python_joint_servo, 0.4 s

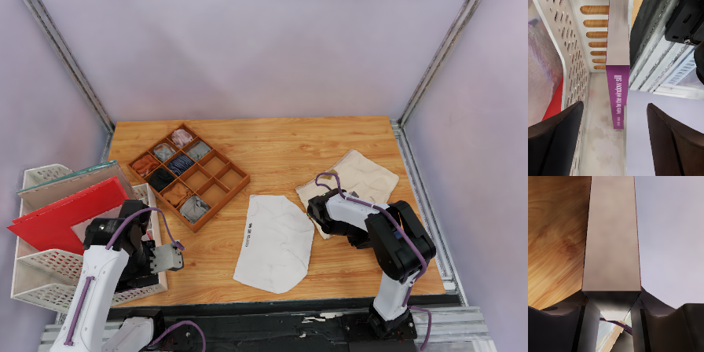R joints 26 107 59 -72 53 33, 222 -337 85, 8 -85 -52, 11 -51 86, 26. L joints -4 61 59 -91 -10 72, 121 359 174, -5 17 -98, -97 -23 1, 55. Camera -90 32 979, 52 -4 -85, -4 -100 2
right.servo_j([0.454, 1.876, 1.035, -1.264, 0.922, 0.578])
right.gripper.move(0.026)
left.servo_j([-0.077, 1.068, 1.031, -1.589, -0.176, 1.265])
left.gripper.move(0.055)

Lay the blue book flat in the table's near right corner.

right.servo_j([0.443, 2.007, 0.962, -1.201, 1.071, 0.595])
right.gripper.move(0.000)
left.servo_j([-0.077, 1.068, 1.031, -1.592, -0.176, 1.265])
left.gripper.move(0.054)
